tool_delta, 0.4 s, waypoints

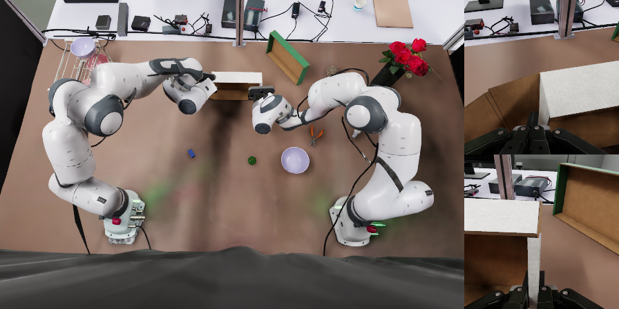R 137 1157 763, 5 47 88, 100 -7 -2, 10. L -135 1095 758, 15 64 75, 98 3 -22, 0. Camera 1219, -1 95 32, 100 1 0

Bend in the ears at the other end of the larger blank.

R497506497503499505490 L455465506499500498499
